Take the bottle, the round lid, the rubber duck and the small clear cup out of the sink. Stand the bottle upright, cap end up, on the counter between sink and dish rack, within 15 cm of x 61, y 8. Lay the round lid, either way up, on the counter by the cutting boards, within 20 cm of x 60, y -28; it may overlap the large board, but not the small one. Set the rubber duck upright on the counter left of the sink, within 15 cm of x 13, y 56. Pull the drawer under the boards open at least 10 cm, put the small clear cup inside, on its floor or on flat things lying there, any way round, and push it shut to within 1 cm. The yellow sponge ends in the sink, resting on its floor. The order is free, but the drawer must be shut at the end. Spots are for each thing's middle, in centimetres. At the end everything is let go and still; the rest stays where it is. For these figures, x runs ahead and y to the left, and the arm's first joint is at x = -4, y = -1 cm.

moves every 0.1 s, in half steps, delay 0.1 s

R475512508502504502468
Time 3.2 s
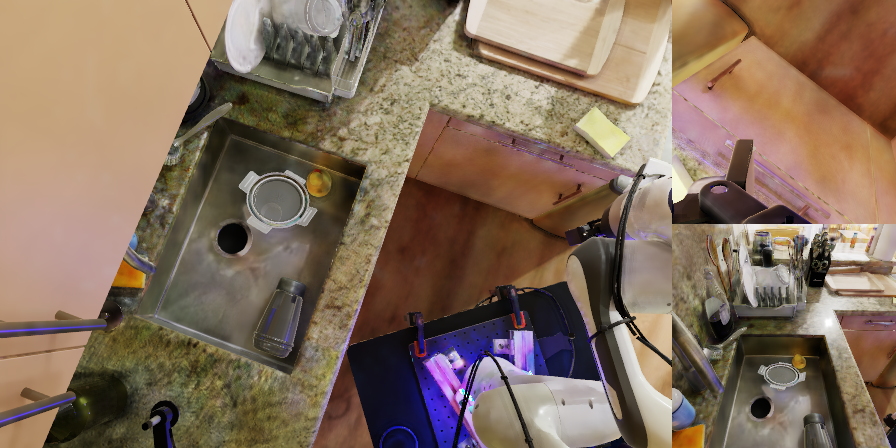C581 R620741285515599507405516473089e598670162

R450526515504506502468
R425538525504510504471
R410548531506510505480
R408552533506512505490
R408552533507512507500
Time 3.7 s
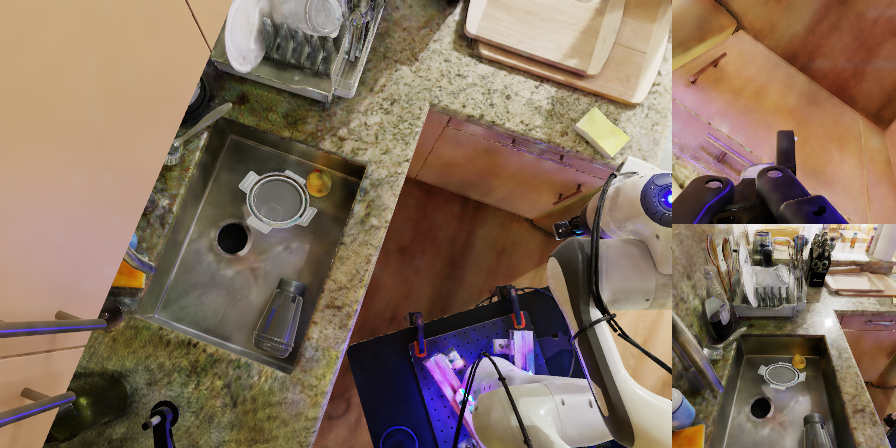C581 R611745288514599508404515477057e598669164

R408552531507512507500
R408552531507512507500
R433538523506510505500
R431538523506510505500
R427540527505512507500
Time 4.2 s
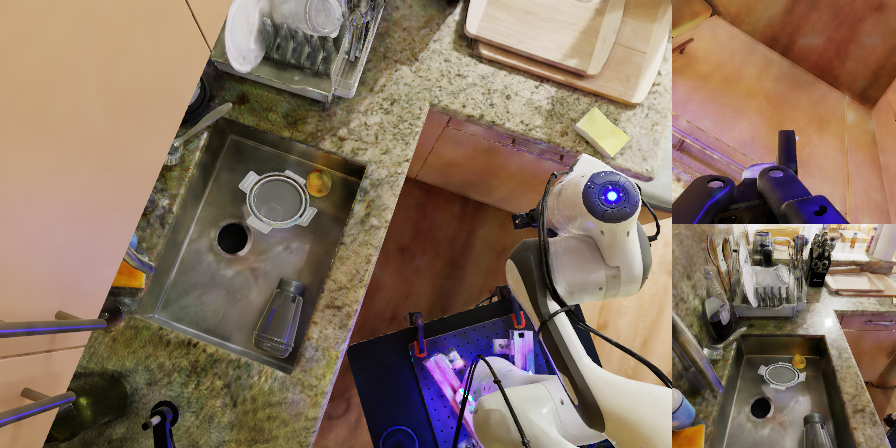C581 R596753293512599510402513483056e598666169

R415546529505512507500
R431538523503510506500
R431542523503510506500
R427542525505512507500
R417546528507512507500
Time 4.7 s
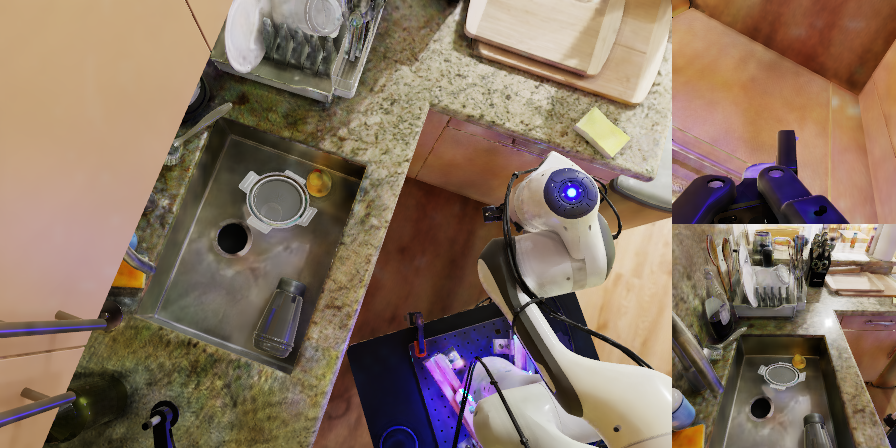C581 R584759297510599512401511489056e597663175

R431538521506510505500
R430540521506510505500
R425542525505510507500
R415546527505512509500
R431540521503510506500
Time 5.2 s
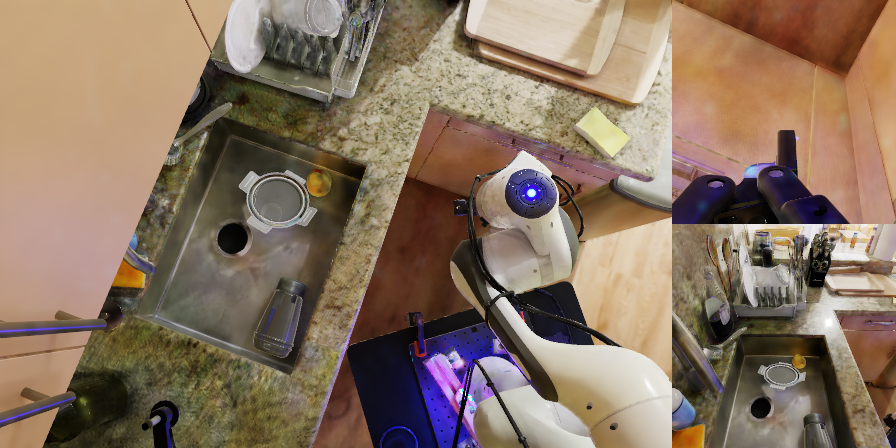C581 R573765300508599514401509494056e595661181

R429540523503510506500
R425540526503510506500
R412542531505512507500
R429532527503510506500
R425536528503510506500
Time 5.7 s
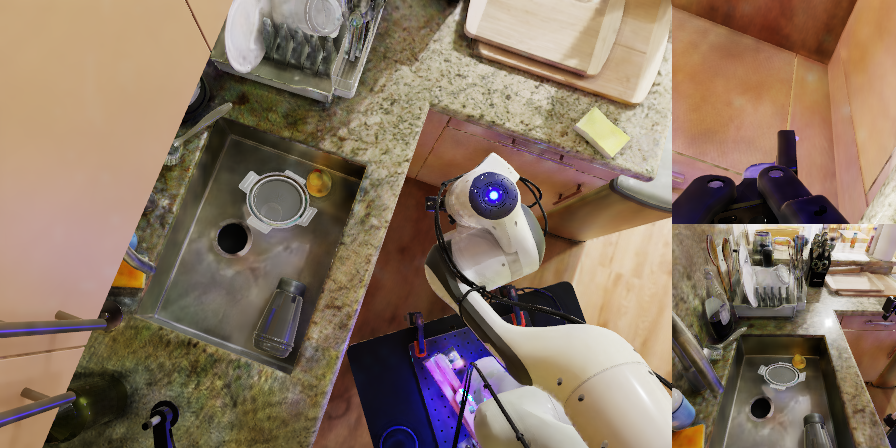C581 R559773304506598517400506501056e591658191

R422538532503512508500
R410542535505512509500
R427534529503510506500
R425536528501510506500
R422538532503510506500
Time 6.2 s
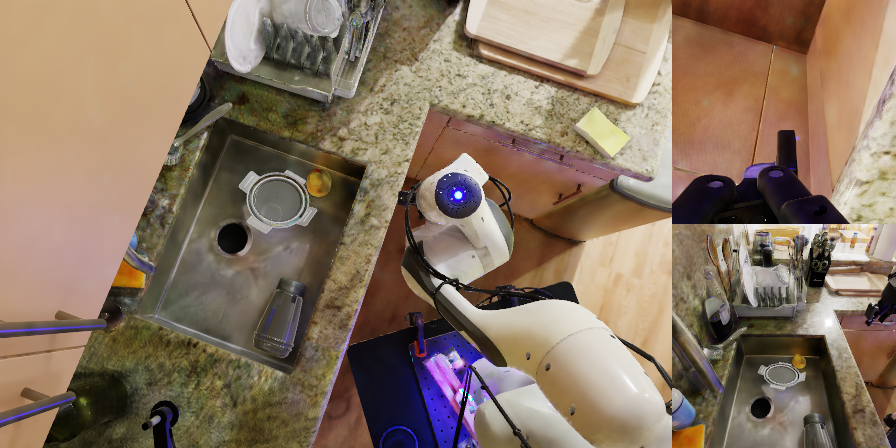C581 R547779307504598519400503506056e587657201

R414542537505512507500
R430534531504508504500
R428538531504508504500
R424540534506510505500
R414544537506512505500
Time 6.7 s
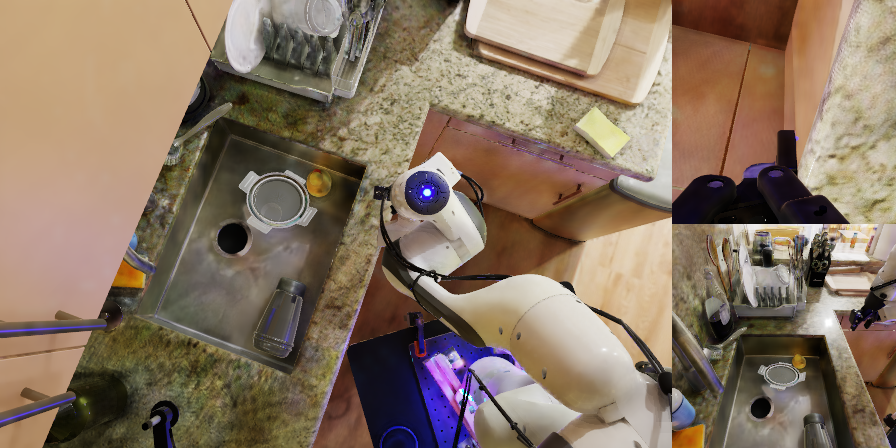C581 R535786311503598521401500512056e582658212

R431536529504508504500
R426540531503508506500
R424542532505510507500
R414548535505512507500
R429540527504508504500
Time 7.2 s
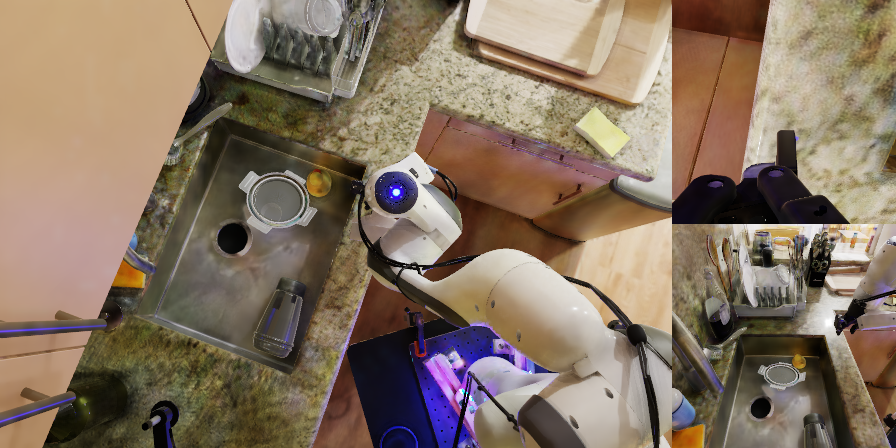C581 R523792316502597524402497517056e578661224

R427544529503508506500
R422546532503510506500
R416550536505510507500
R433540529504508504500
R430546531506508505500
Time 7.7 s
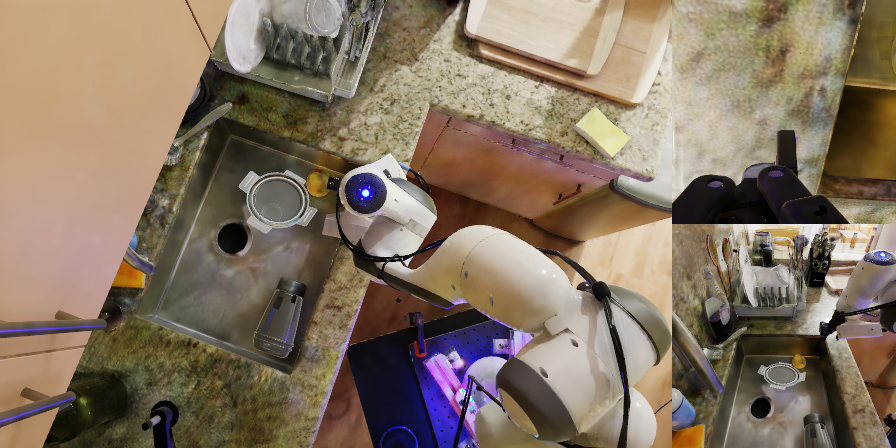C581 R510800319500597525403495522056e573665235

R430548535505510507500
R426550537507510507500
R436544532506508505500
R443540530506508505500
R449534529504506504500
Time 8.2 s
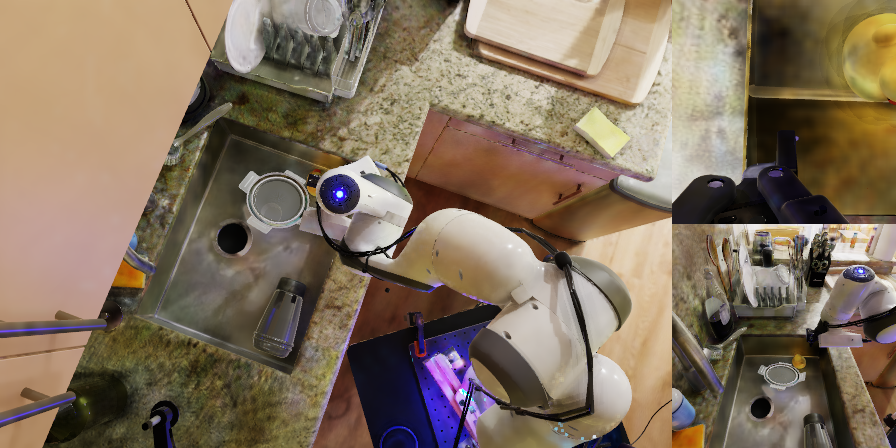C581 R499808322499596527404492527056e566671244

R453530527506506505500
R459526526506506503500
R466522523506504503500
R470518519
R474514517
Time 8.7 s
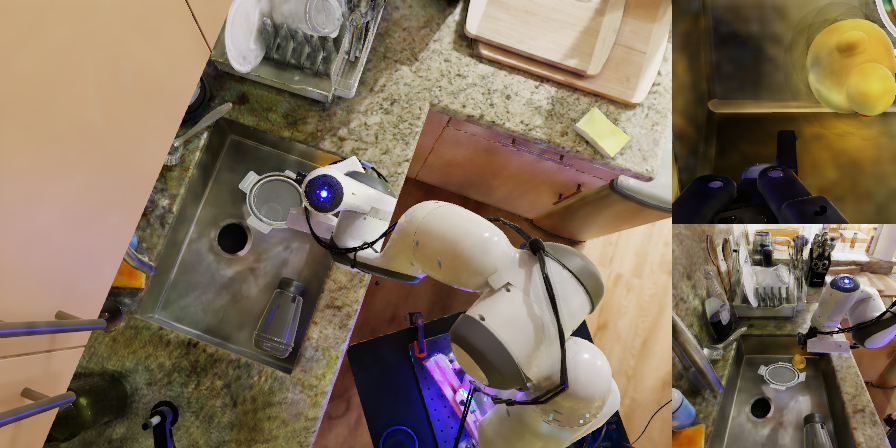C581 R492813325499596529405490530056e561676248

R476512518504504502500
R478512516
R478512516
R482508514
R489506513
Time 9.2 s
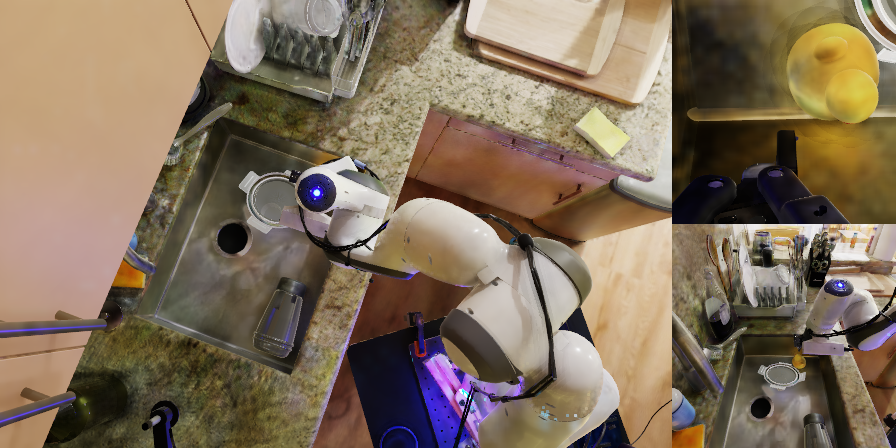C581 R489815326499596529406489531056e559679250

R493502511
R497500510
R497500508
R497500508
R495500506
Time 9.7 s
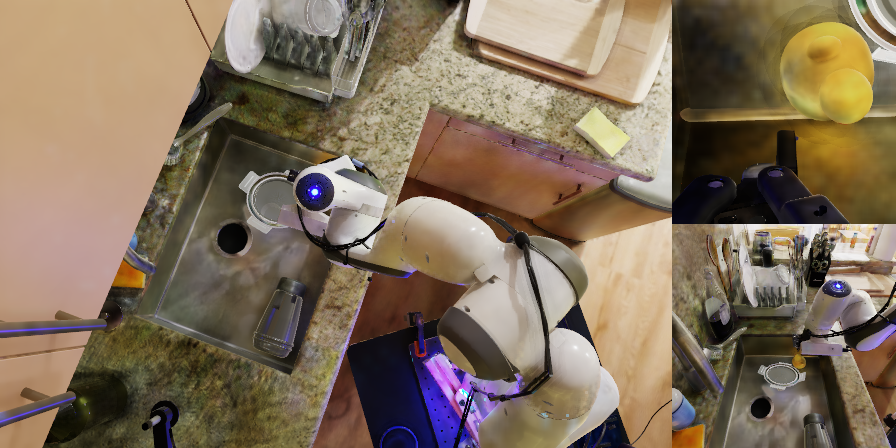C581 R488816327499596529406489531056e558679251

R496500504
hold
hold
hold
hold
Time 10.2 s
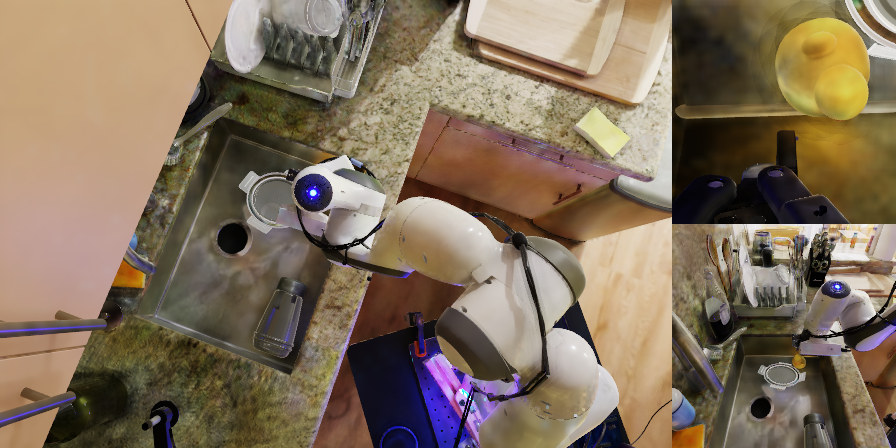C581 R488816327499595530406489532056e557680251

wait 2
R497518506
R495538514
R492562523
R489576527
R487566525
R488560523
R490548521
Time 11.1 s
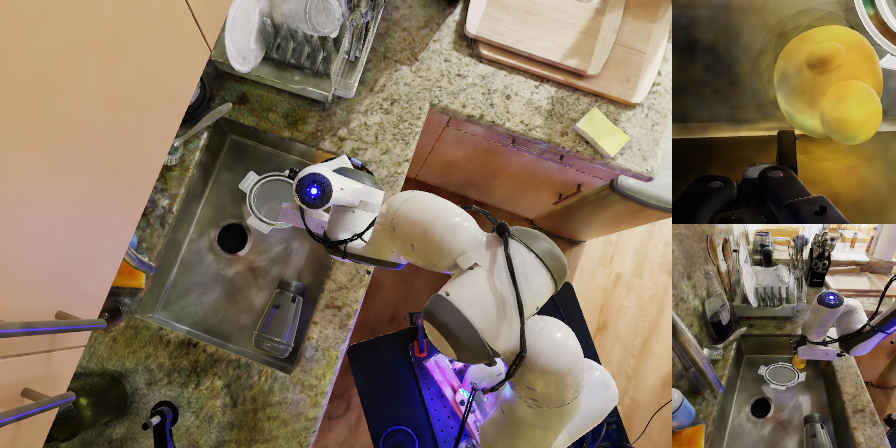C581 R487826330499595530406489531056e554686255

R490540519
R492526515
R495522514
R495520512
R497518512
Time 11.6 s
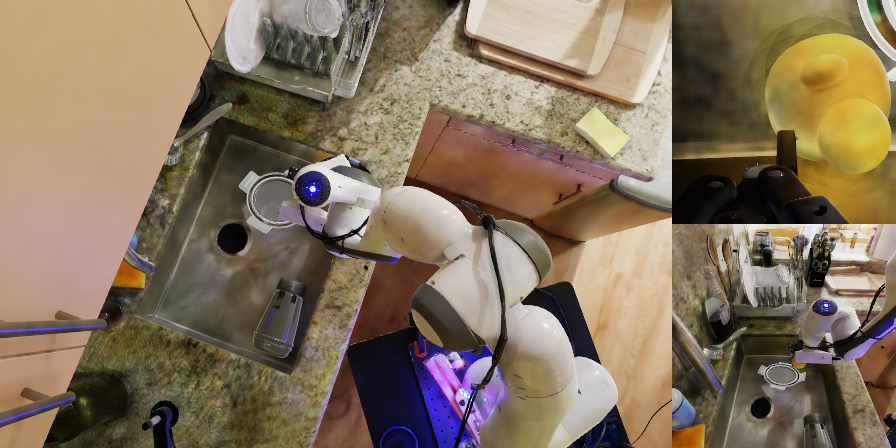C581 R486832333499595530406489531056e551692259

R497520510
R497520510
R497520508
R497516508
R497510506
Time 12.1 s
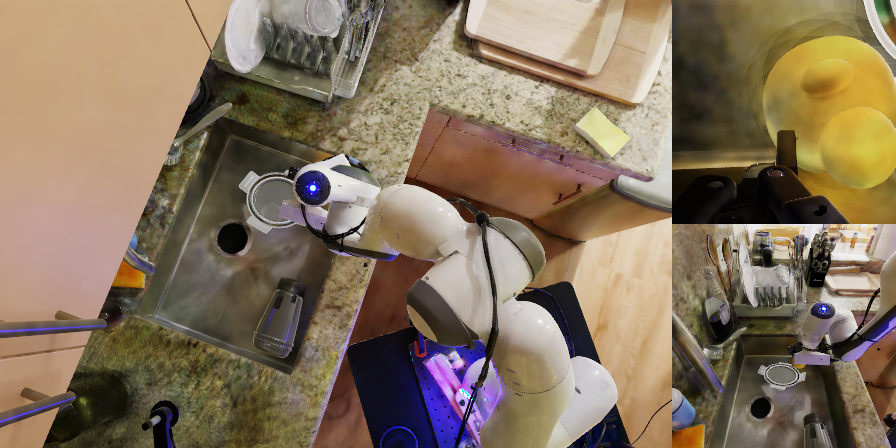C581 R486836334499595530406489531056e550694260

R498504504
R498500504
hold
hold
hold
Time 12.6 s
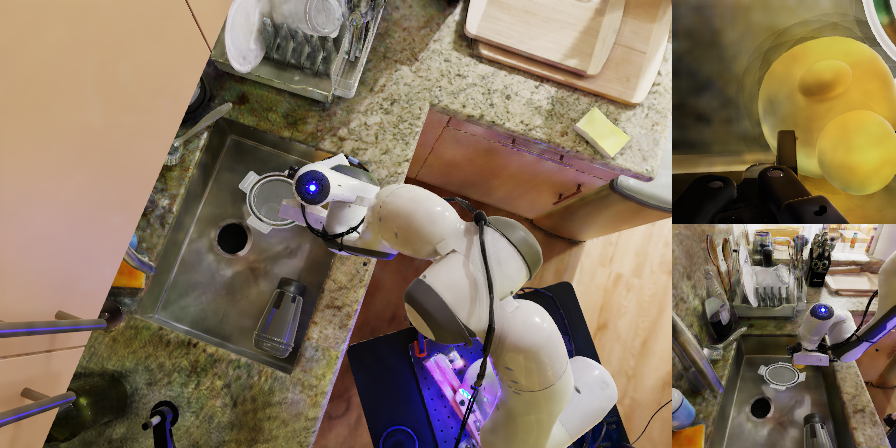C581 R486837335499595530406489531056e549696261

hold
hold
R500500498500500500460
R500500498500500500460
R500500498500500500460
R500500498500500500460
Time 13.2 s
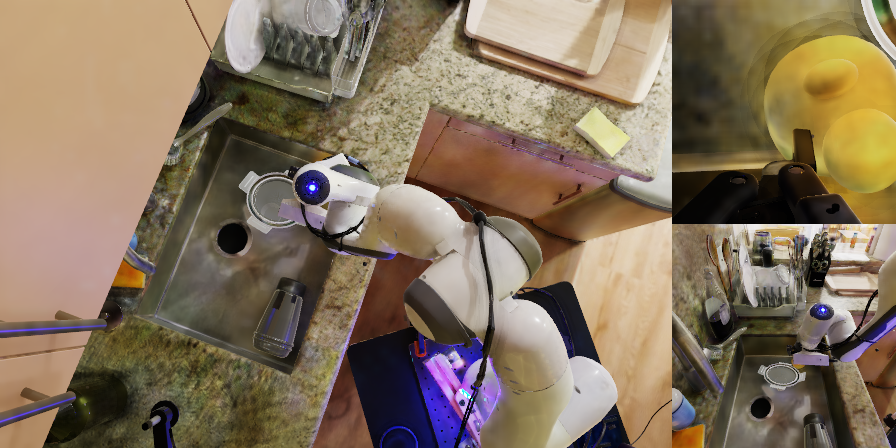C581 R486837335499595530406488531038e549696260

R500502498500500500467
R504504496500500500476
R506504497500500500476
R506504497500500500476
R506504497
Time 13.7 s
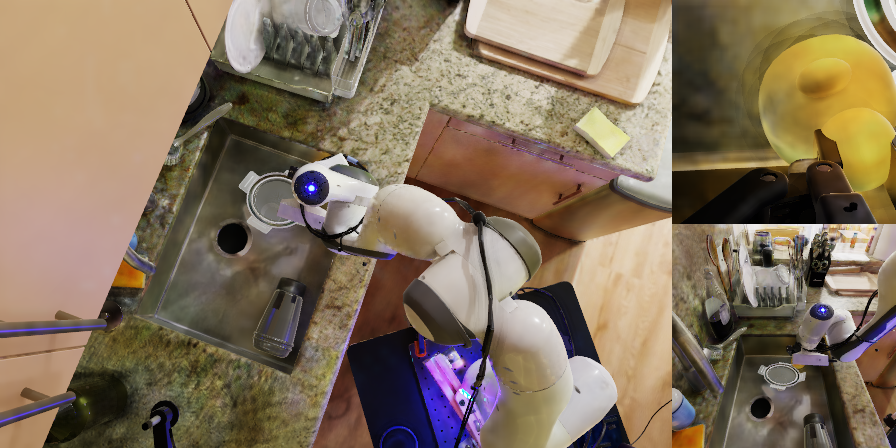C581 R485837335498595531406488531025e549696260

R506504497
R506504497
R506504497
R507472493
R507442489
R507400473498496500490
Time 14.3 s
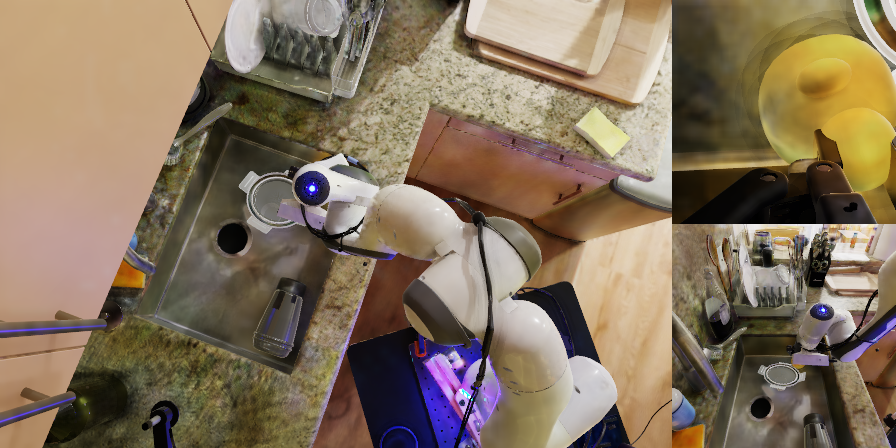C581 R485836335498595531406488531025e549694260

R504360456498490500490
R496352417496474498490
R496360385496462496490
R504402398497468494490
R508428398497468494490
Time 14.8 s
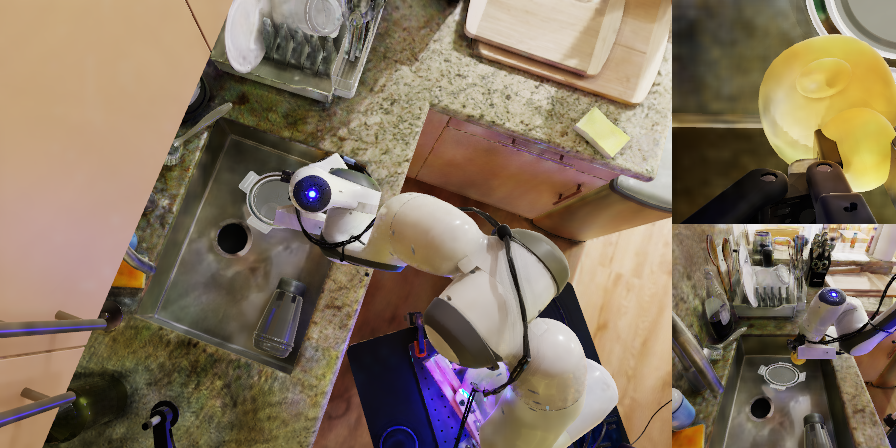C581 R481819327492594532403485520025e555684253

R508442404497466494490
R502446406496464496490
R496442405496462498490
R492436405498460498490
R491436407500460500490
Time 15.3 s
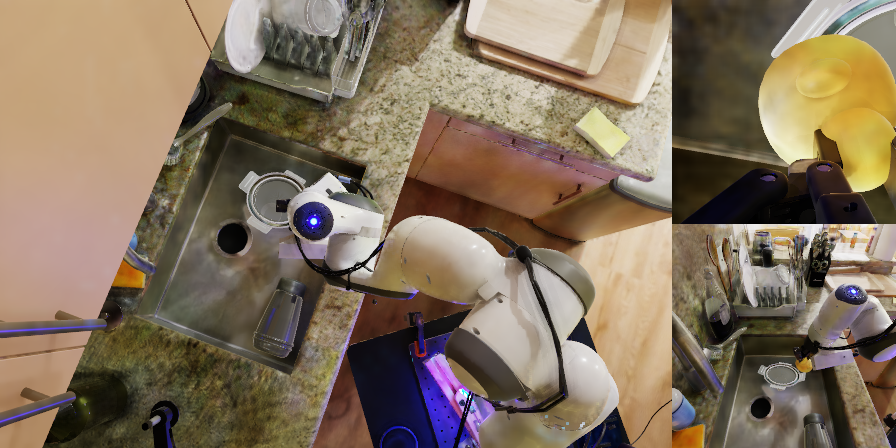C581 R479811311489595529401488501025e559675245

R492434405500458500490
R492436405500458500490
R491438407500460500490
R491440409502460500490
R489442408502458500490
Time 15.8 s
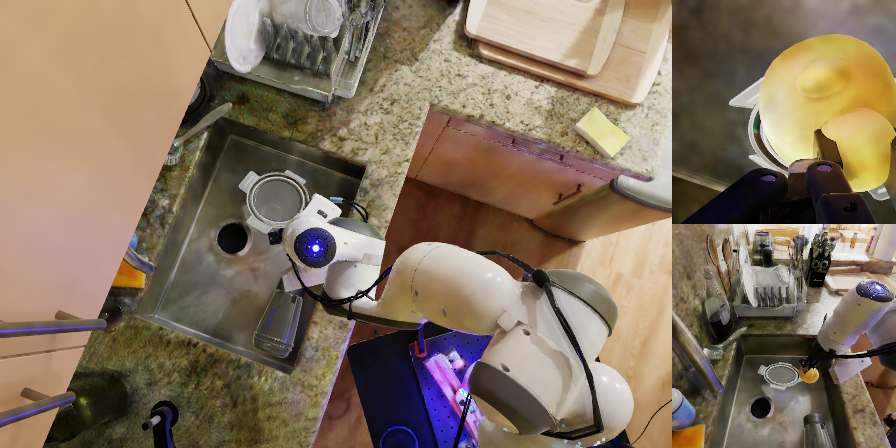C581 R475804296483595524403487479025e563669237

R489444408502458498490
R489448408504458498490
R487450410504458498490
R487452410504460498490
R485456410504460500490
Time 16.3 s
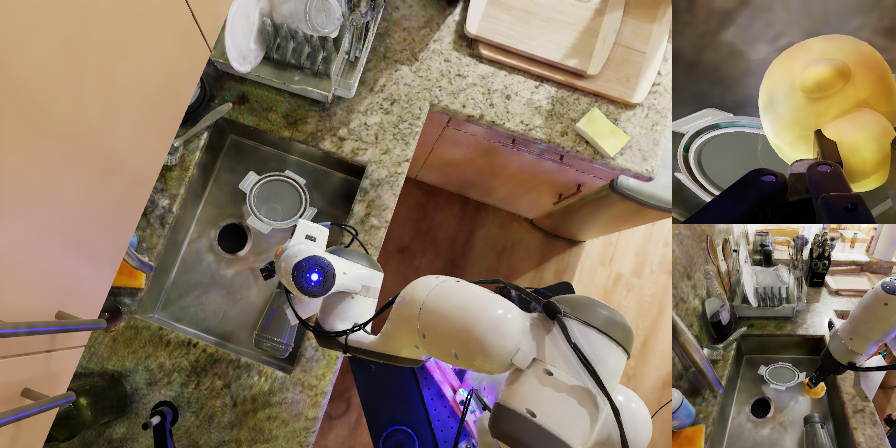C581 R470797277477596518412487455025e567664227

R485458410504460500490
R483462410504458500490
R490468437506468499490
R488472438506470499490
R485474434504468498490
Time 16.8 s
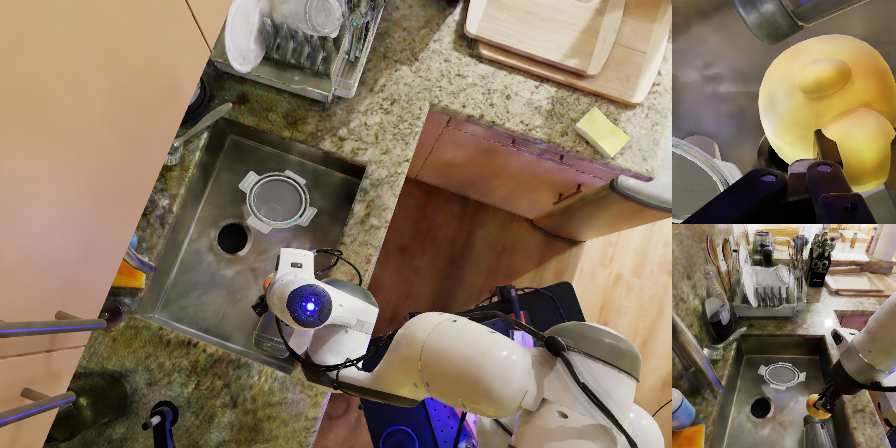C581 R465792261472595513424486437025e568662219

R478476417504464498490
R483478430504470498490
R481478426504470498490
R478480421502468498490
R473482411502464498490
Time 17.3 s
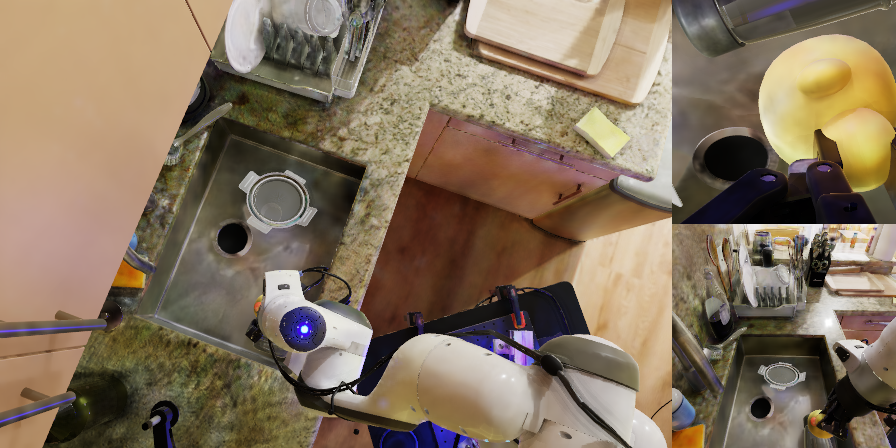C581 R460790249470595509436486425025e568661215

R477484425502470496490
R474484423502470496490
R470484421502468496490
R463484412502464496490
R465484426500470496490
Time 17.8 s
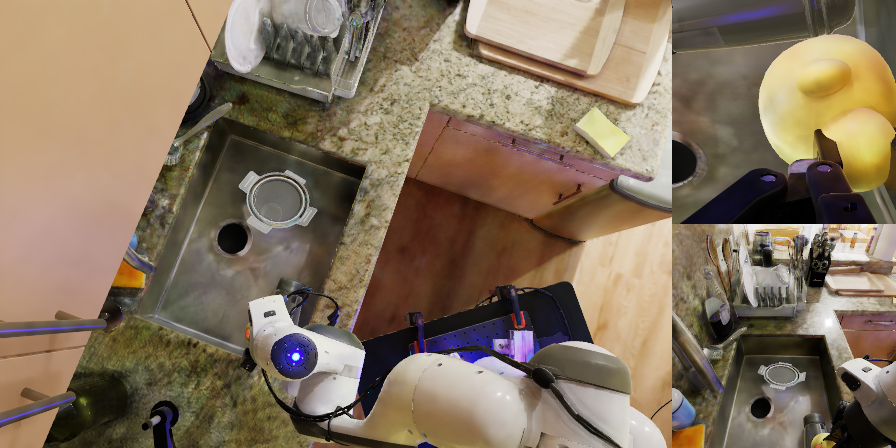C581 R456790235468595505449487415025e567661213

R462488424500468496490
R458490421500466496490
R455492413498464496490
R460492423498468498490
R463504434498472498490
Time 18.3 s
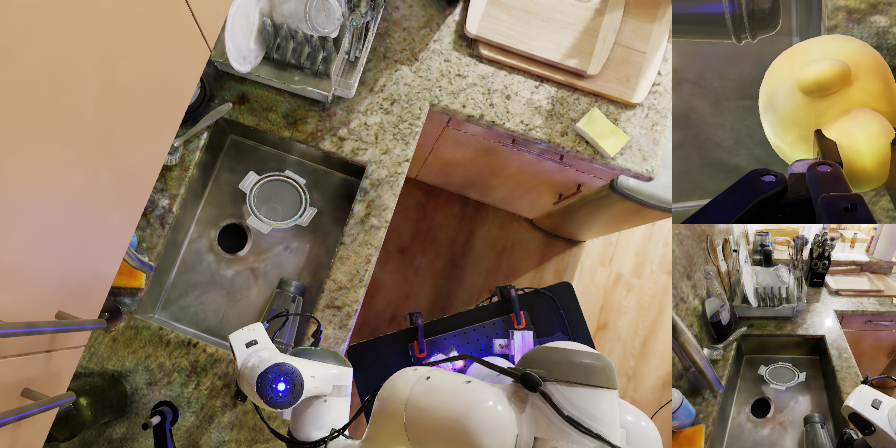C581 R450789221468595500464488407025e565662213

R467512446498474496490
R469518453498478496490
R472516461498482498490
R475518473498490498490
R480516484498494498490
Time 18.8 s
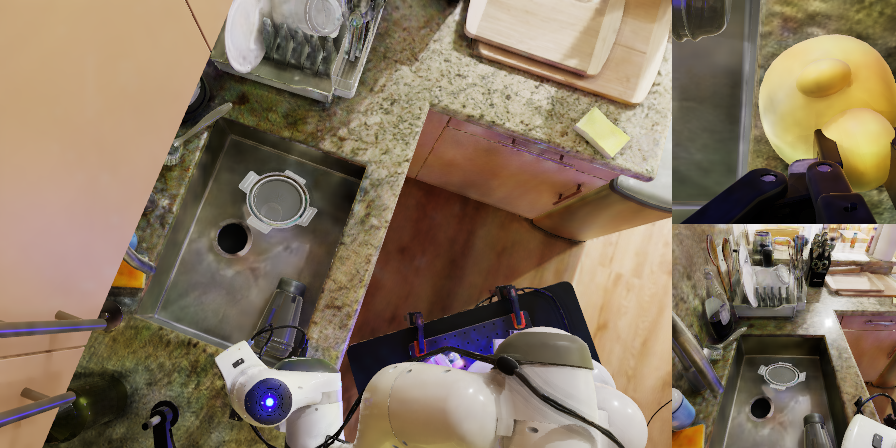C581 R447792212469595496476489404025e561664217

R481514490
R481510494
R481508494
R481508494
R481506494
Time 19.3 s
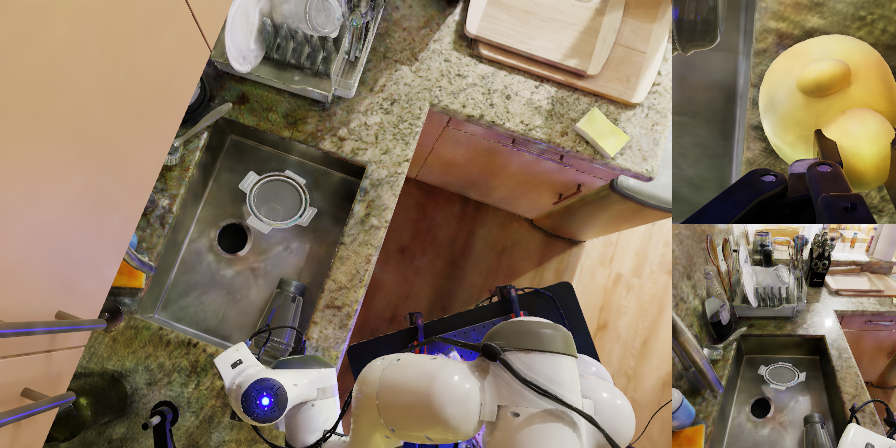C581 R447797211471596496477489403025e558666220

R481500494
R481500494
R483500494
R483500494
R483500494
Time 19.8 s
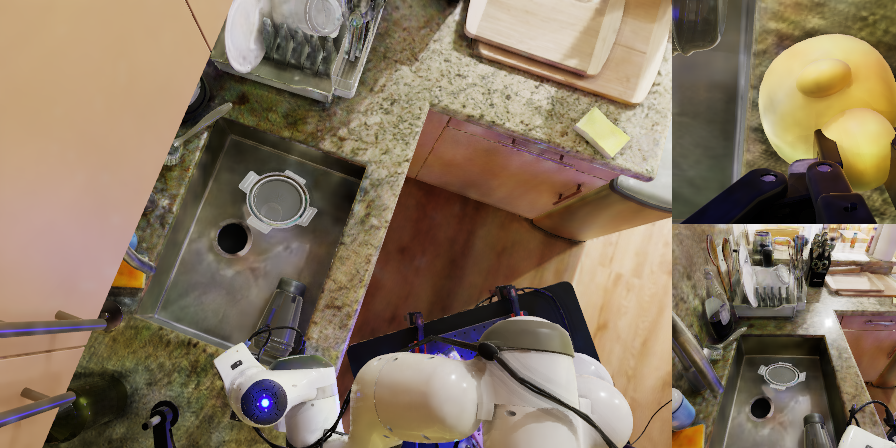C581 R447797211471596496477489403025e557666220

R483500494
R483500494
R483500494
R492500497
R500500500
R500500500498496504534
R500500500498496504534
R500500500498496502533
R500500500498496502524
R500498498498496502515
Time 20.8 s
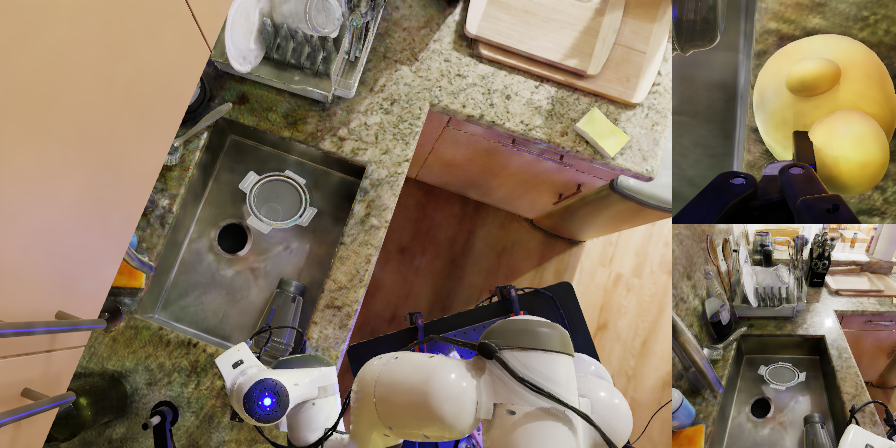C581 R447798211470595496477489403047e557666220

R498496498498496502507
R498496496
R498494496
R498496496
R498498496
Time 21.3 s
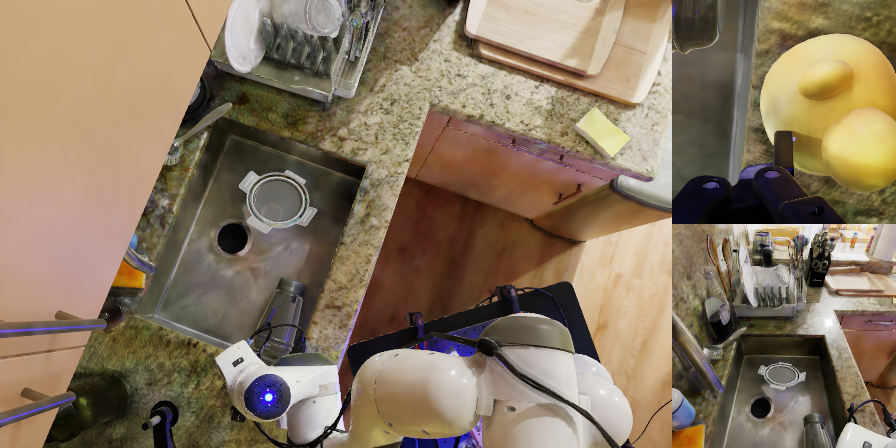C581 R447798211470595495479488403059e557666221

R500498500
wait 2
R510470505500502500500
R519444508500504498500
R529438529497516492530
R543446551496528481530
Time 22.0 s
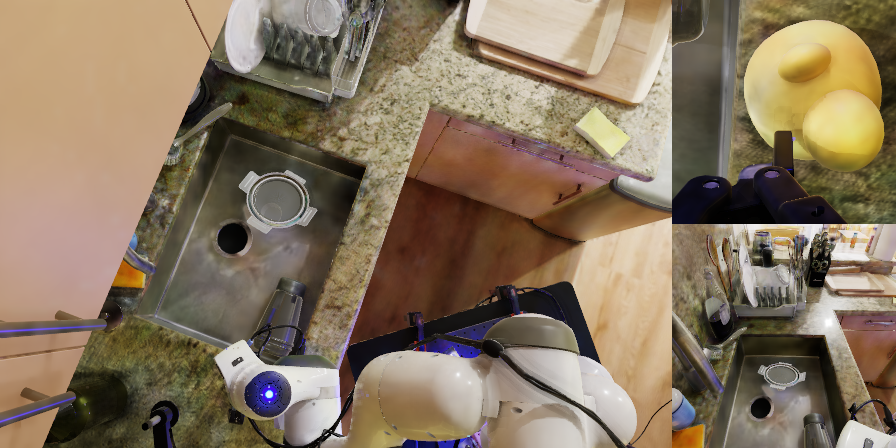C581 R446794210469595491477484404060e559665221

R546468563492538475527
R542484565489542473518
R532494562485544472509
R524498561481546474500
R520498560479548474500
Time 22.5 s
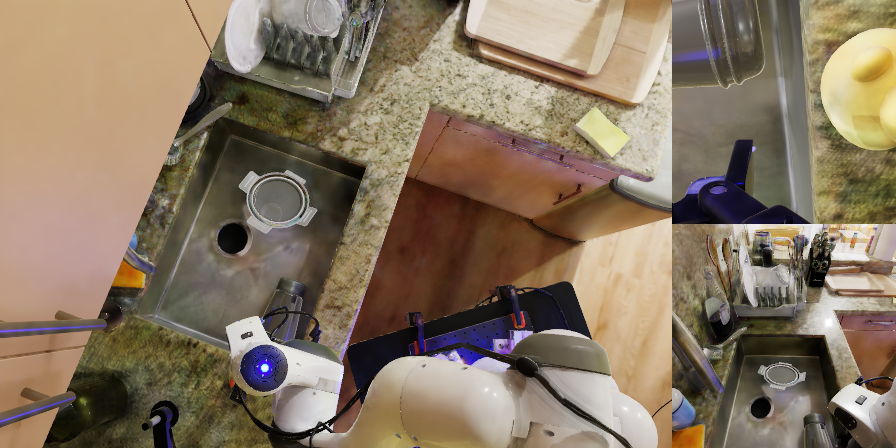C581 R453790221478597491455482413089e564662217

R516500558477548473500
R514502556475550471500
R512506556475550471500
R510510555475550471500
R510512555475550473500
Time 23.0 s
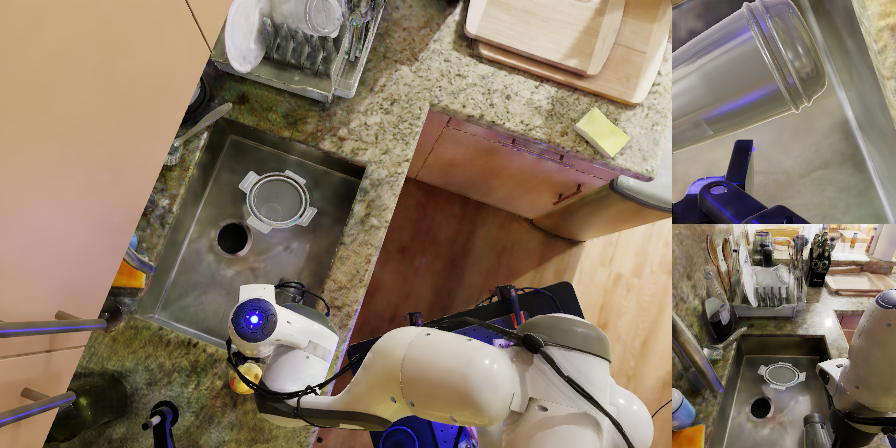C581 R458791233488598484429481432089e564664222

R512516556475550473500
R512520556475550471500
R512524556475550471500
R512526556475548471500
R512532556473548471500
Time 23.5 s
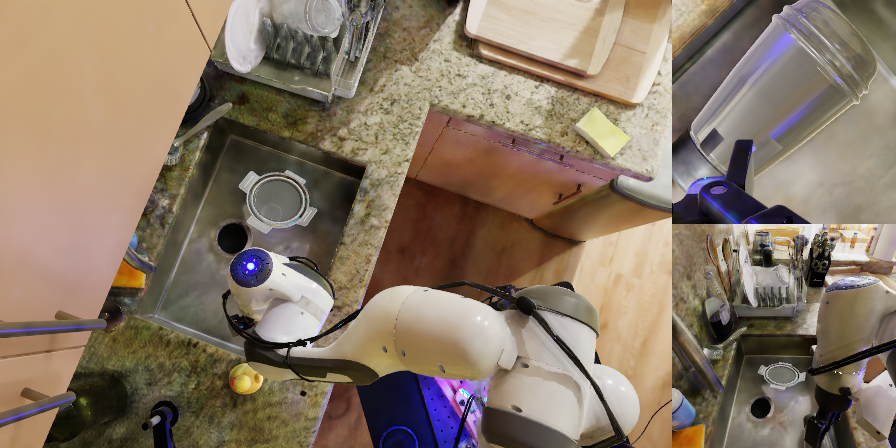C581 R461795244495596474410484459089e561668232

R512538556473550471500
R512544558473550471500
R512550558475550469500
R512558558475548469500
R512564558475548469500
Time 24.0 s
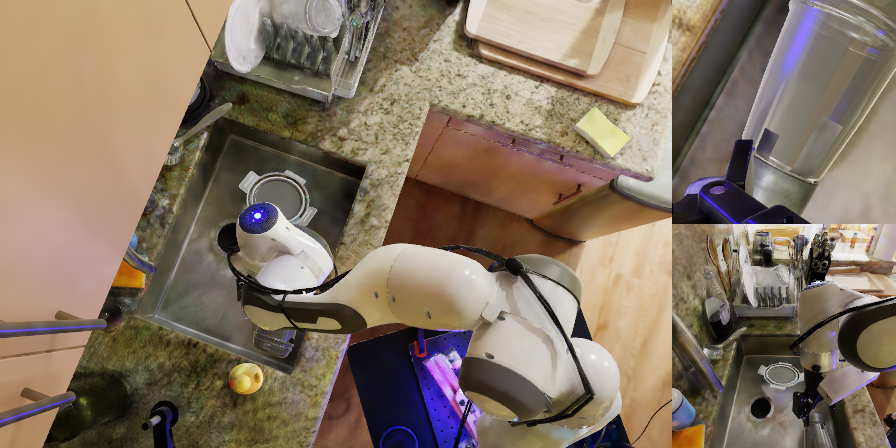C581 R465802255498592462401493489089e558674243

R511564553475546471500
R509560547477542473500
R508550539480536476500
R503532526486524480500
R504522521488520481500
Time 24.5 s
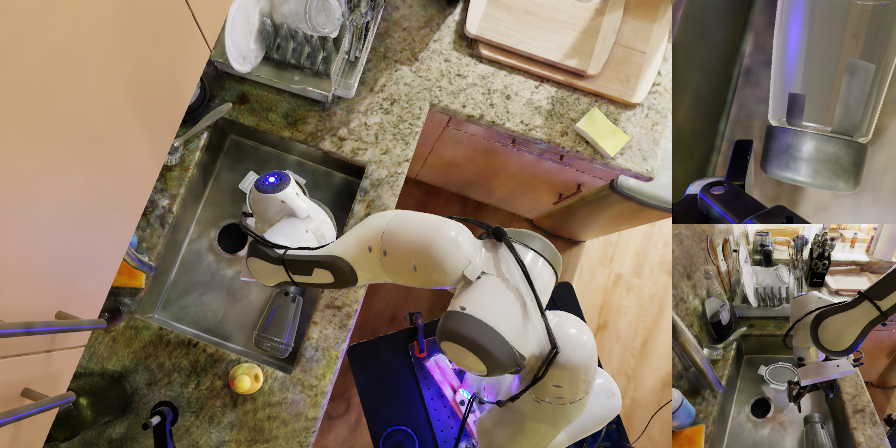C581 R467813264497587451401504514089e555683253

R504516517488518483500
R506514517490516483500
R508516517489514485500
R509516515491512485500
R509514513491512485500
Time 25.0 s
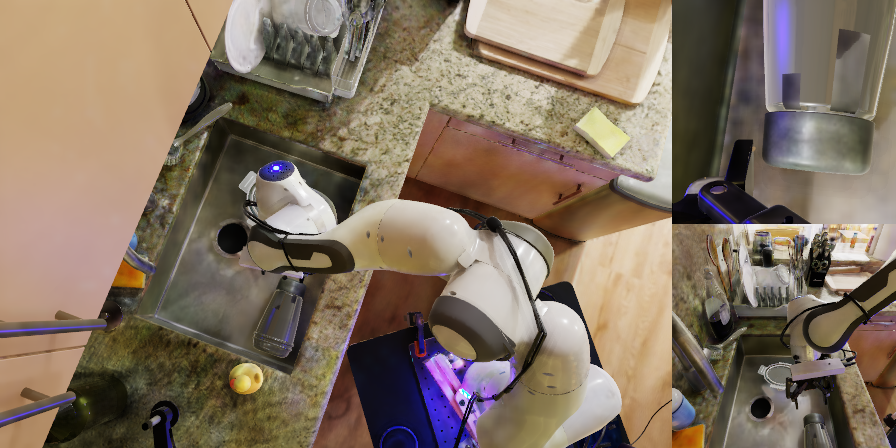C581 R467817267496585447403509523089e554688257

R509514513491512485500
R511514513491512485500
R509510509491510485500
R509506507493506487500
R508500503495504489500
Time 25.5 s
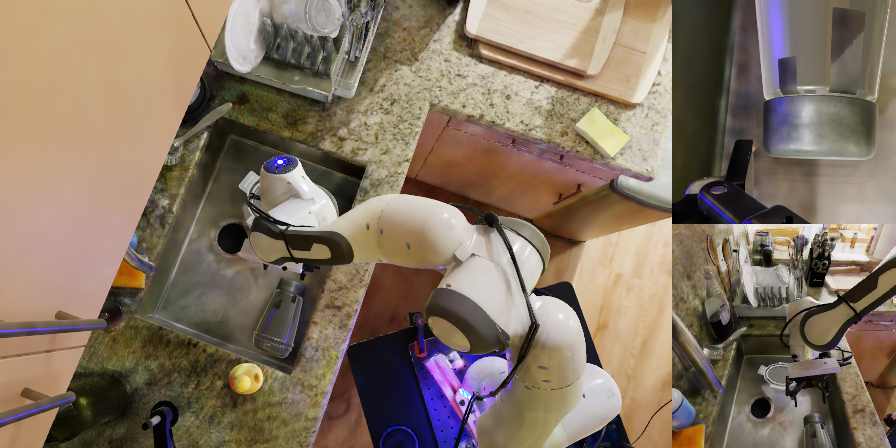C581 R468820269495584445405513528089e553690259

R506498501495502489500
R508498501495502489500
R508498501495502489500
R506500501497502492500
R504502500499500494500
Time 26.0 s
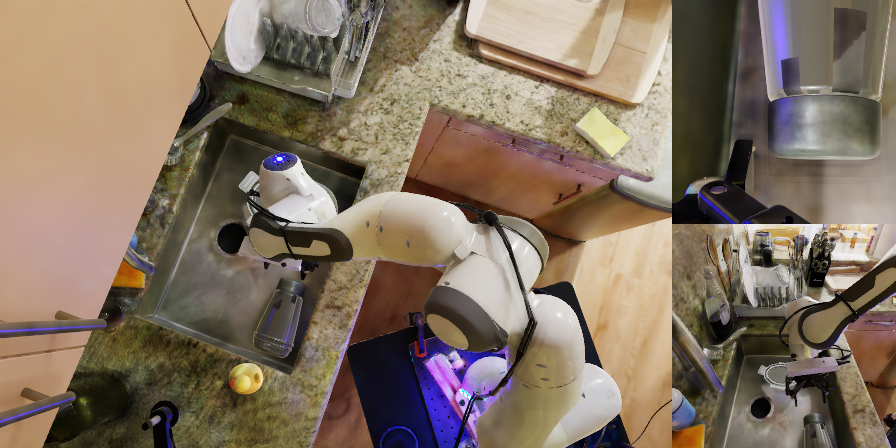C581 R468819269496583444406516529089e553691259

hold
hold
hold
hold
R504500502
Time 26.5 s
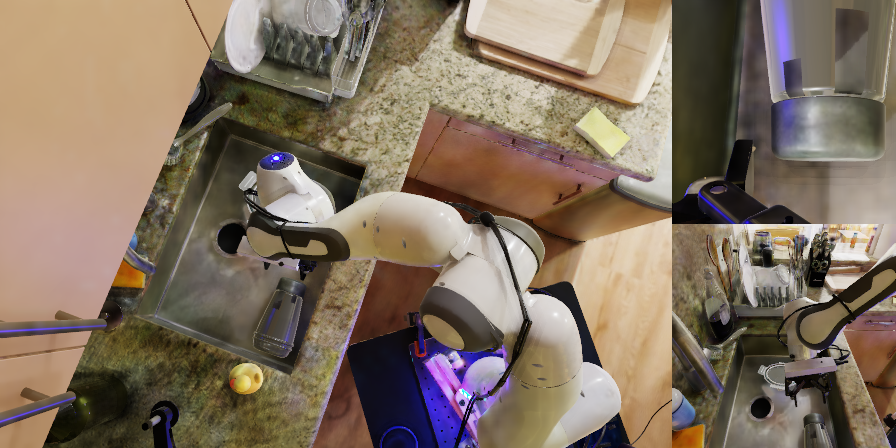C581 R468820269498582443406518529089e552692259

R504500502
R504500502
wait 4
R501510492
R500522484
R499540472
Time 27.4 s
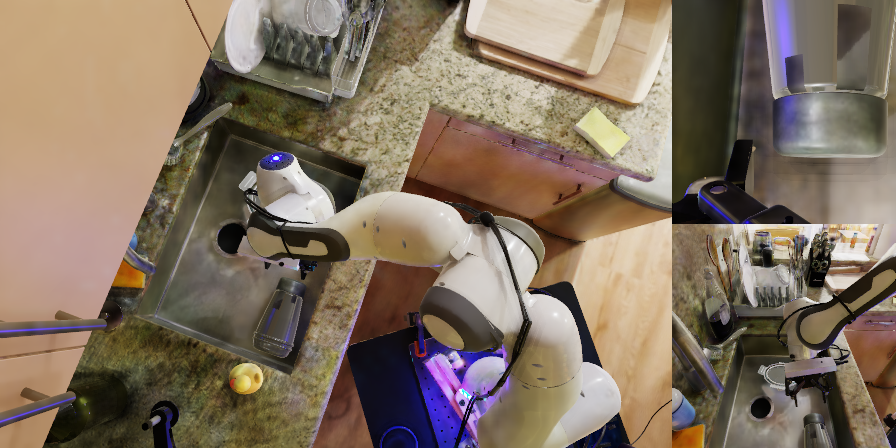C581 R469820269499582443406518528089e552692260

R500556460
R497568453502502500500
R497574449
R497572453506504503500
R498564460506504503500
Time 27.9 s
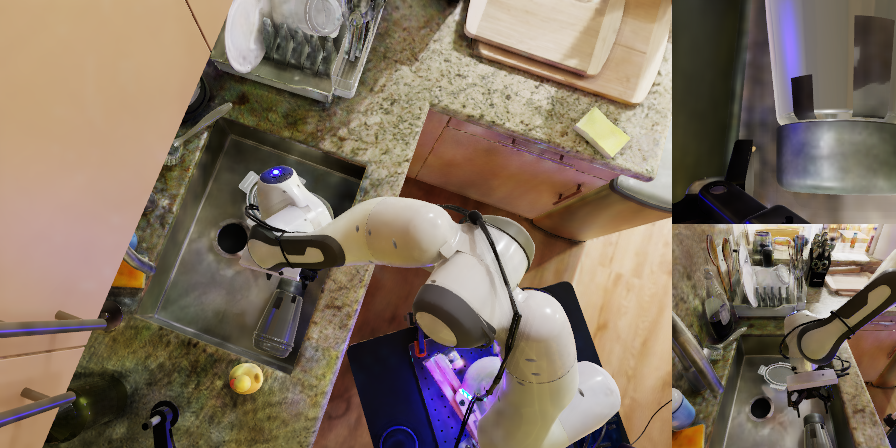C581 R469827263500581442406519527089e550695260

R497552468506504503500
R498536480504504502500
R498530484504504502500
R497526488504504502500
R497526486504504502500
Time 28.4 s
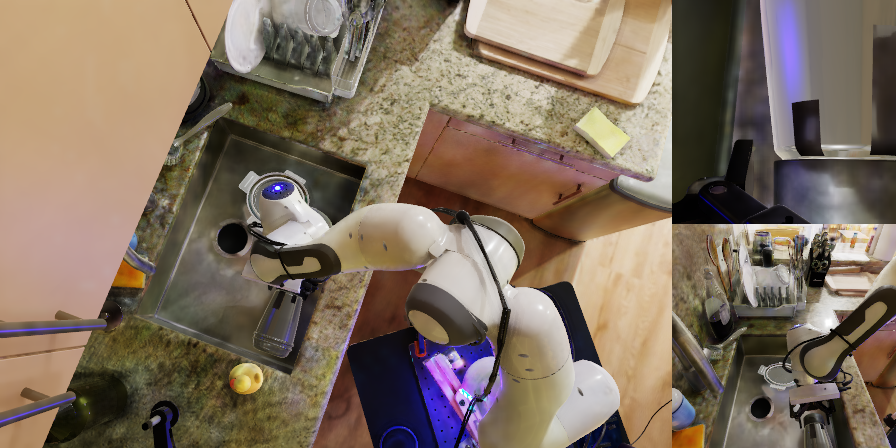C581 R469836257500582442406519528089e547698261

R497526486504504502500
R498526484504504502500
R498526484506504503500
R498526484506504503500
R497520488504504502500
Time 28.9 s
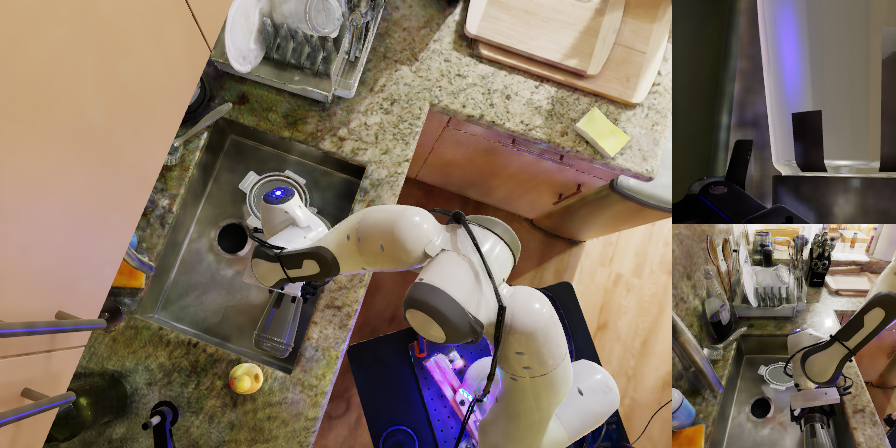C581 R469839255500582442406519528089e547700261

R499516492504504502500
R498512496504504502500
R498510498504506502500
R496508498504504502500
R496508496504504502500
